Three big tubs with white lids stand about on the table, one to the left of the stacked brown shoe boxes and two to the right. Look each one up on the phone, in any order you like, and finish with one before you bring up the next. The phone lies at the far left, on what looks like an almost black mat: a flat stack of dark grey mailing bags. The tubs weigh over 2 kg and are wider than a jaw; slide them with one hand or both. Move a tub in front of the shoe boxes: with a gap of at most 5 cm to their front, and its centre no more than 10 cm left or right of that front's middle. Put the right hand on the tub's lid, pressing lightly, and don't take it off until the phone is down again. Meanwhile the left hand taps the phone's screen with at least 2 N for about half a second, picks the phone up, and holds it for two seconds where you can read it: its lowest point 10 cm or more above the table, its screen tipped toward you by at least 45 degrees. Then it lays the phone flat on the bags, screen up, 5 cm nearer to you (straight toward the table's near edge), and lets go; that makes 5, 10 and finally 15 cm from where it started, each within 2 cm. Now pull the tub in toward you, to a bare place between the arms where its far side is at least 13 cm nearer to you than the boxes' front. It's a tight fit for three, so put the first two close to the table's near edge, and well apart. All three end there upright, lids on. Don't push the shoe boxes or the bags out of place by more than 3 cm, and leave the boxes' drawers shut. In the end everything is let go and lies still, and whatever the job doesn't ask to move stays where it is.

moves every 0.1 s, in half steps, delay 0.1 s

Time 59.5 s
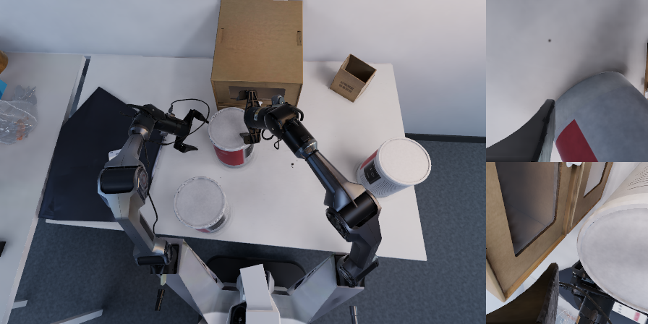C570 R496682354458577548504554416099 L459720358560580510544457578099

R630452468504520504500 L560506504493492486500
R628456466504520504500 L550506499495496490500
R628456464506520504500 L542508492496498494500
R628458464506520502500 L539512486496500496500
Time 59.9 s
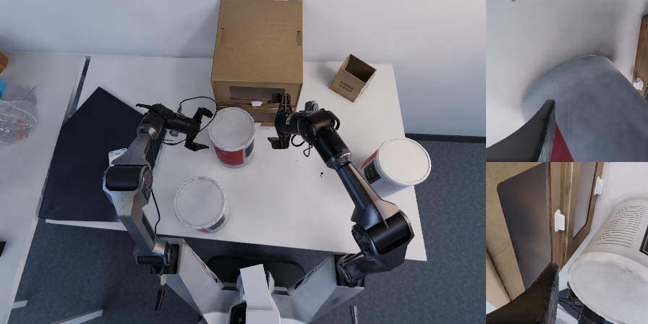C570 R518680348466580550496552414099 L468719360564576511539456581099

R628460464508520502500 L543512477494502496500
R626464463508520502500 L547508473494504496500
R626466463508520500500 L558506467496508496500
R626468463508522500500 L570502458496512496500
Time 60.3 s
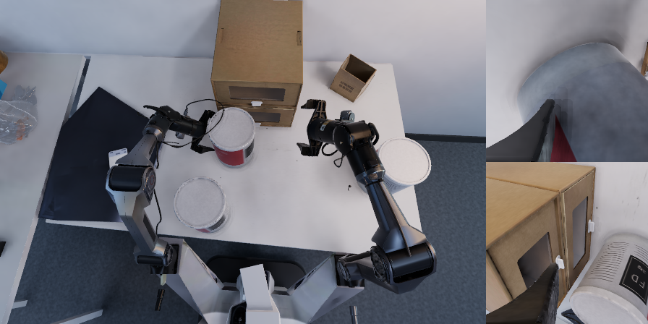C570 R541678342474581553487551415099 L472721358564576509538458582099

R626466461510524497500 L589504441496518496500
R624468459510524497500 L606504428494522494500
R624468459512524497500 L613506415492526494500
R624468459512524495500 L613506409492526494500
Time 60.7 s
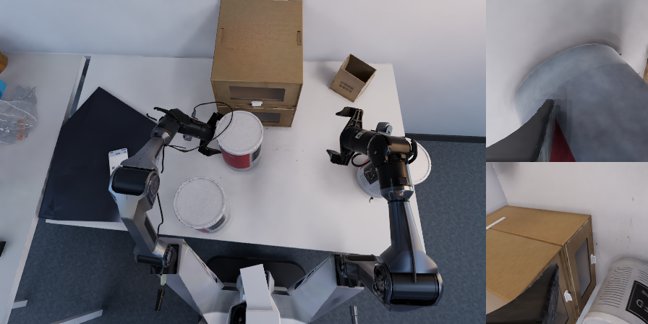C570 R564677336484581556476552418099 L481721354563577509541457580100

R622468459514524495500 L607506408492524494500
R622468459514526493500 L601506408492524496500
R622468459516526493500 L595506406492524496500
R620468457516526491500 L593508404492524498500
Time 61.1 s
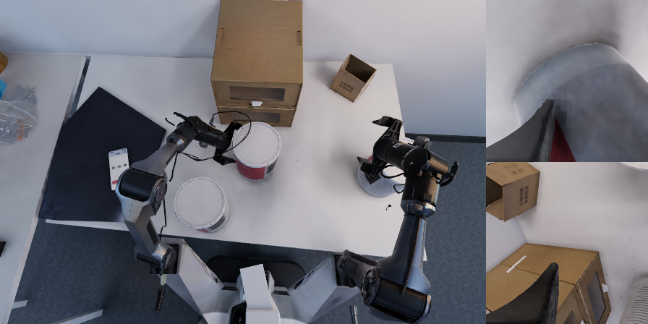C570 R586676329495580560465555424099 L495721344564576502548457577100

R620470457516524491500 L590508401492522498500
R620474457516524491500 L588510399492524498500
R618480457514522491500 L584510395492524498500
R618486457512522493500 L582510393492524498500
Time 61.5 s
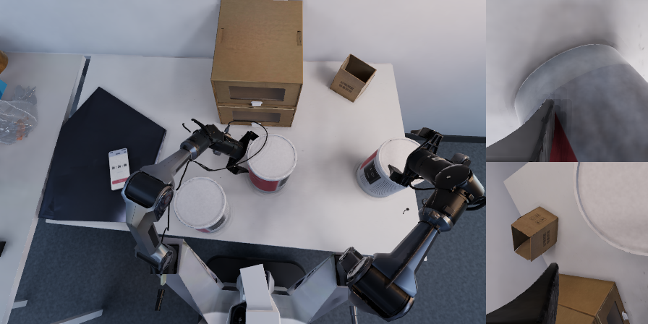C570 R607675321507577564455560433099 L507721335564577497554457573101

R614498461510520495500 L578510389492524500500
R610504463510518497500 L576510387490524501500
R598510468510516497500 L571510386490524501500
R590514471508514500500 L567510384492524500500
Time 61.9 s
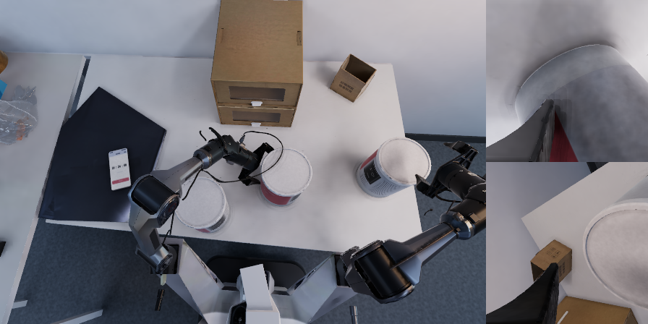C570 R627677314515575564448561441099 L518721323564577492559458569101

R557502483508508498500 L563512384492524500500
R532490494508504496500 L561512382492524502500
R512480501506502494500 L557512384492522502500
R508478504506502494500 L552512389492520502500
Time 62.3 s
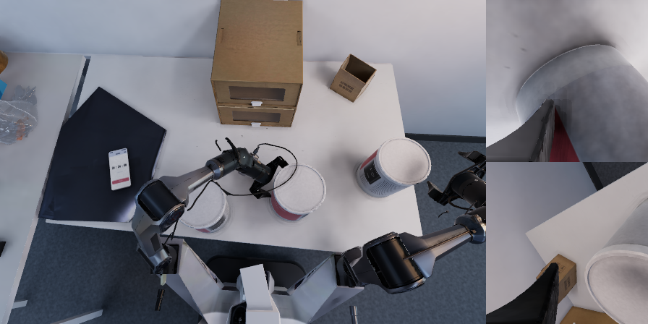C570 R635681311516575564444561443099 L528722311563577487564458564101

R506480504506502494500 L538514404494520502500
R506480504506502494500 L529514418494518502500
R506480504506502496500 L513514447494514502500
R506482504504502496500 L500512470496510502500
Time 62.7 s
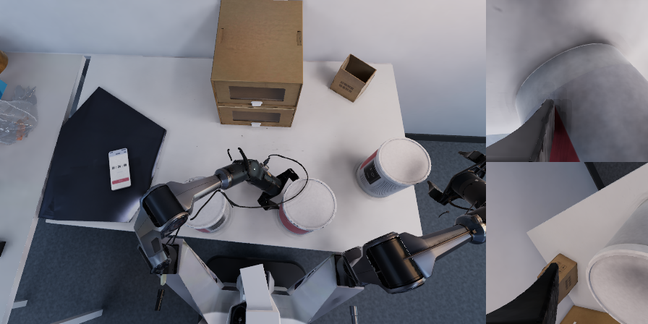C570 R635681311516574565444561444099 L534721301562576483567459561101

R504484502 L480502505498506502500
R502490502 L466492534
R502494500 L458464543500504502500
R502494500 L459434549
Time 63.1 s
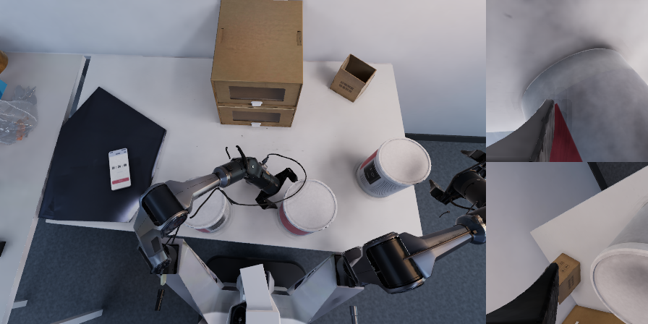C570 R636679311517574566445562445099 L531721304561577481569460561101

R502496500 L476446527
L488472507
L496496496
L500502494
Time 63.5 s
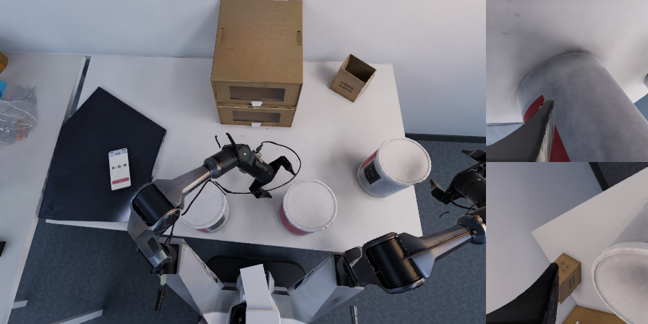C570 R636679311518573566445563445099 L527713309561577482569459560101

L500502496
hold
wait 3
R510516495494494498500 L483506519504502502489
R519532491488490499500 L468510538510504505489
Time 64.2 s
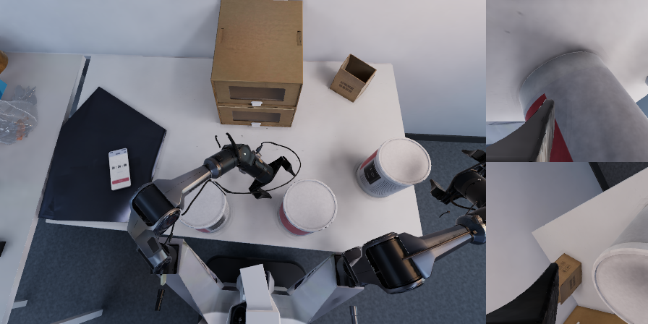C570 R636679311518573566445563445099 L527713309561577482569459560098

R524570493480480503500 L438516564517506509478
R524604495477472509500 L417522581523508513482
R512630499479468519500 L399524582525508515478
R498640502483466525500 L390522577523510515486
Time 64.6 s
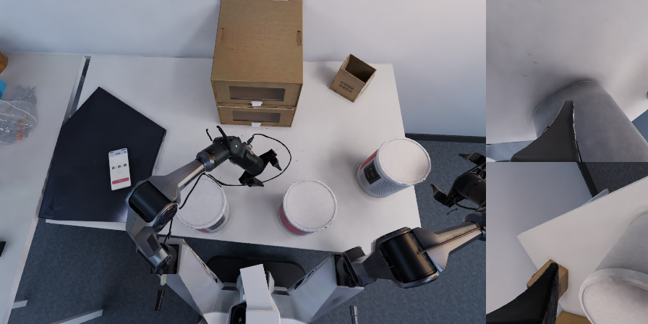C570 R640688311511578561449558436099 L517715319557581487573458555070

R482642503488468529500 L382518563521510517481
R470636506494470532500 L375518551519510517487
R462618508500476532500 L370516542519508519483
R457604511504480530500 L370516536517508519488
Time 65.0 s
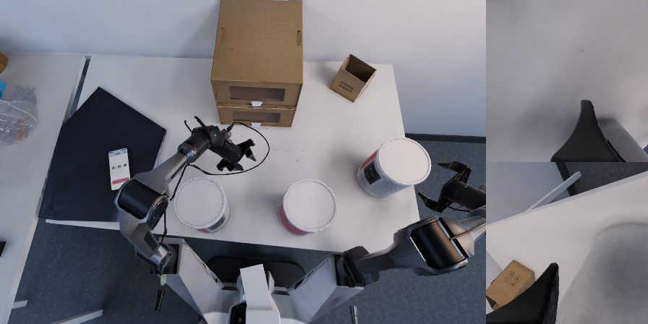C570 R640709311491582557452547426099 L497718330549587495578459547046

R455584513506484526500 L367512528515508519484
R455570513505486524500 L367512522515508519489
R457548513503490518500 L365510516513508519484
R455534513503490514500 L364508512513508519489
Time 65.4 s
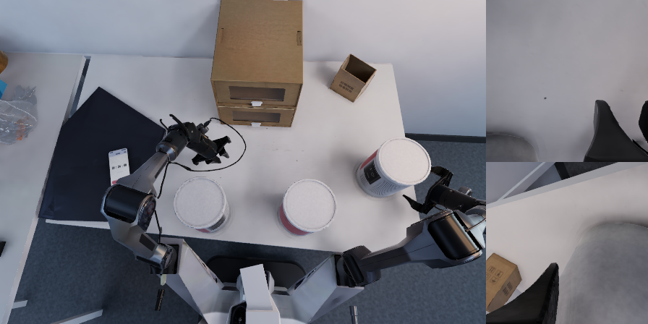C570 R635722312477578558451543424099 L476719336540592501583463541025

R453520513501492510500 L364506508513508519487
R453516513501492510500 L364506504513508521491
R449512513499492510500 L364504502511508521489
R443508513500492508500 L364502498511506521493
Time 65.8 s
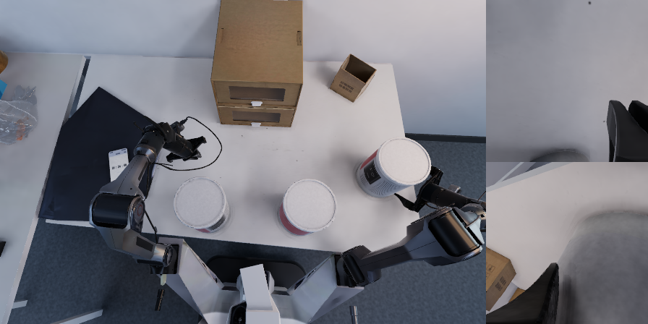C570 R630724314473576558451541423099 L453719338530595508588469536004

R427504518500490508500 L366500496509506521500
R407502524501486510500 L365500494509506521500
R384502531501484514500 L365498494509506521500
R364500534501480518500 L365496492507506522500
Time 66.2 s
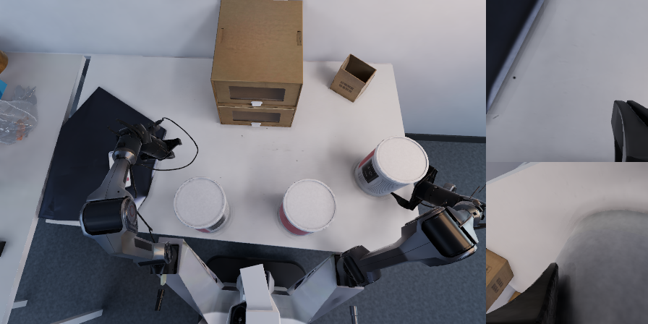C570 R626724316476578558452543423100 L430719338519597513592478533000

R354498533501476518500 L367494492507506522500
R354498531499476518500 L365490494509506521500
R357500526499476514500 L368488498509506521500
R361500522499476514500 L368488498509506521500
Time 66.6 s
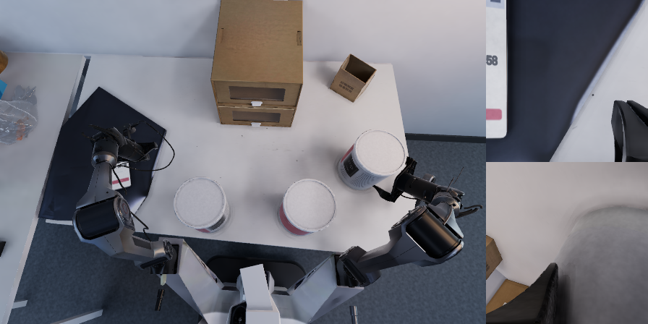C570 R611724323472577557455542421100 L408718336509598516594486531000

R363500520499476512500 L374490499507506520500
R365500520499478512500 L378496501505506518500
R365500520497478512500 L388498503505506518500
R365500518497478512500 L394498502505506516500
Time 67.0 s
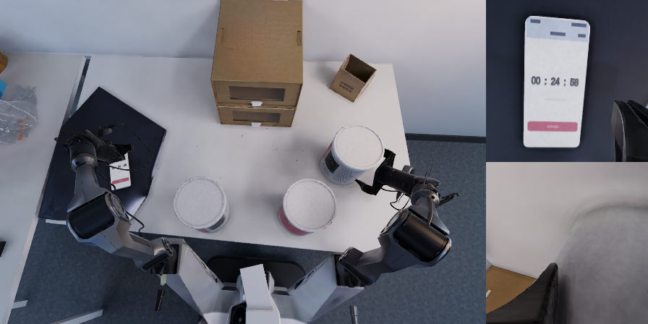C570 R596723328469577556460542419100 L388715335500598520596494528000

R367502516497478512500 L430500504505506512500
R369500514497478512500 L462504504502504506500
R371500514497478512500 L484506505
R370500512495478512500 L492506506
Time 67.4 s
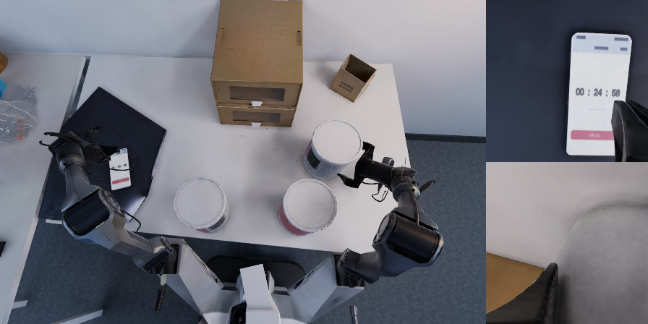C570 R580723333465577554465542417100 L378715335495598521597499526000

R370498512495478510500 L494506506
R371496514497478510500 L494506506
R371496516496478508500 L496504504
R373496516496478508500 L496502504
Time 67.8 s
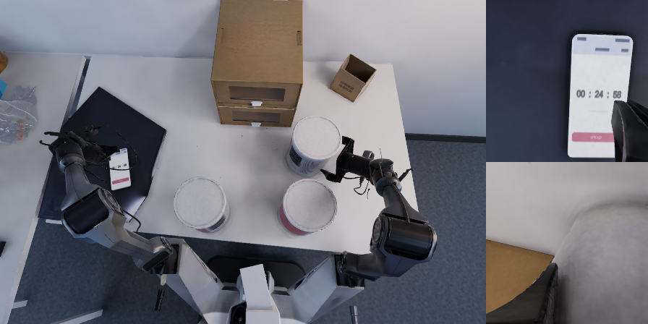C570 R565723338462577551469541414100 L377715335495598521597499526000

R375498515496478508500
R379500515496478508500
R385500513494480508500
R388500511494482506500
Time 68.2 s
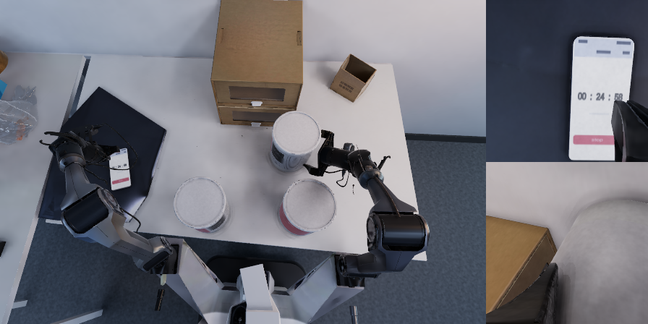C570 R550722343458576549474541413100 L377715336495597522597499526000

R404502506494484506500
R420502501496484504500
R453504493496486502500
R479504487496488500500
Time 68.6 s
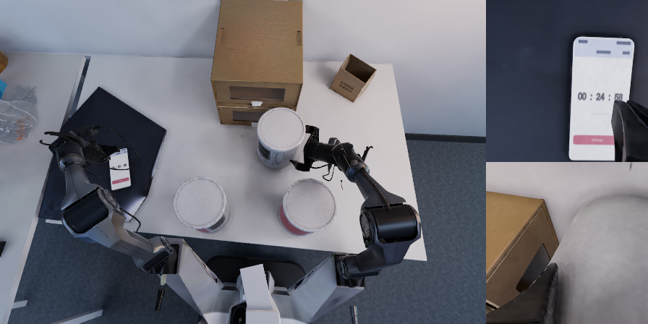C570 R539721346455576547476540412100 L377715336495597522597499526000

R517498483496490500500
R549490479496490500500
R555464479496486502500
R551446479496484502500
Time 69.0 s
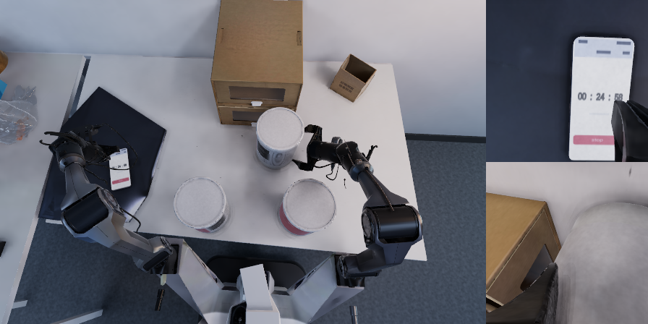C570 R543719346454576546476539411100 L377715336495597522597499526000

R527418478496482502500
R511398477494482502500
R490384475494482500500
R478380473496482496500
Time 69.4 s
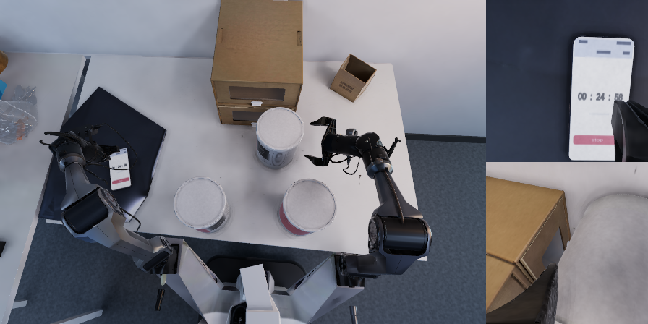C570 R549704345449575544482540410100 L377715336495597522597499526000

R459386480500482496500
R445392489502484496500
R426414504504482498500
R415432517504482500500
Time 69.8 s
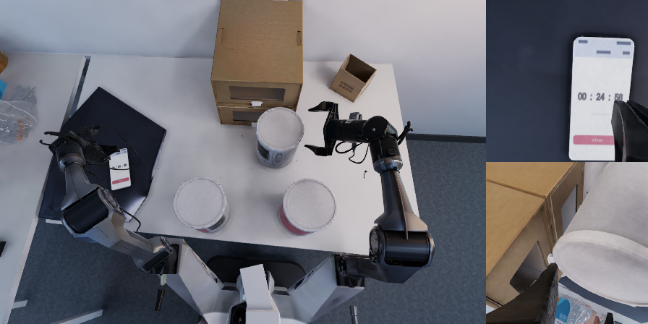C570 R543683345447573543489544411100 L377715336495597522597499526000

R412468531502482500500
R414500539498482498500
R430530536496484498500
R444546529496486496500
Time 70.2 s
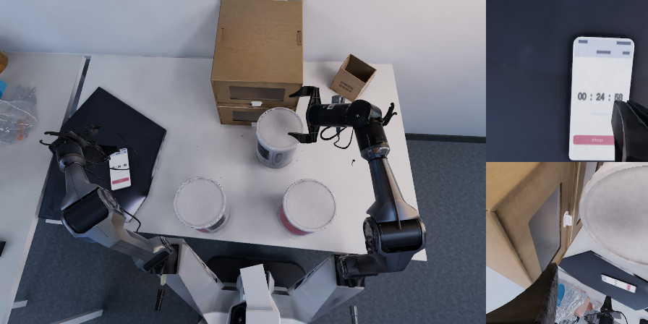C570 R528675351442571541497548412100 L377715336495597522597499525000

R465558518498490496500
R479560511500492496500
R490558505500494496500
R494560498
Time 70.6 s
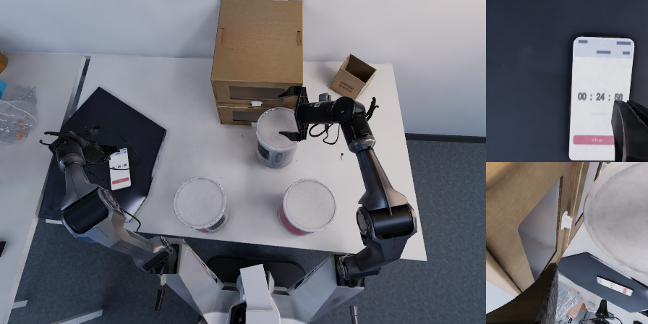C570 R523682354441571538501548412100 L377715336495597522597499525000

R494546496
R494532494
R494530492496496496500
R496532492496496496500
